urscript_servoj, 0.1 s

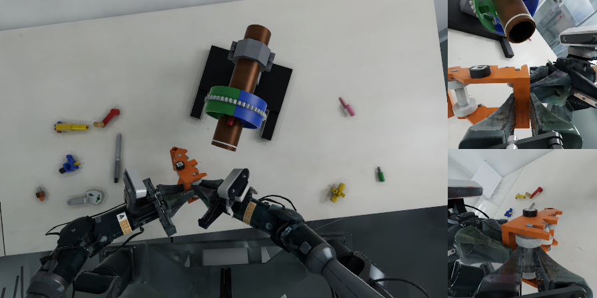R joints 51 100 -32 -26 -40 62, 222 54 144, 37 84 -39, 52 -54 -67, 14. L joints -13 82 -19 79 -53 -81, 213 82 155, 30 -85 -42, -56 -52 65, 18. Camera 296 -17 696, 2 1 -100, -5 -100 -1
servoj([0.8894, 1.7400, -0.5620, -0.4584, -0.6947, 1.0842]) # right
rq_move(219) # right
servoj([-0.2215, 1.4342, -0.3298, 1.3752, -0.9327, -1.4221]) # left
rq_move(209) # left

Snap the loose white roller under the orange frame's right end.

servoj([0.8678, 1.7438, -0.5464, -0.4950, -0.7531, 1.0952]) # right
rq_move(255) # right
servoj([-0.2117, 1.4424, -0.3318, 1.3833, -0.9526, -1.4164]) # left
rq_move(255) # left
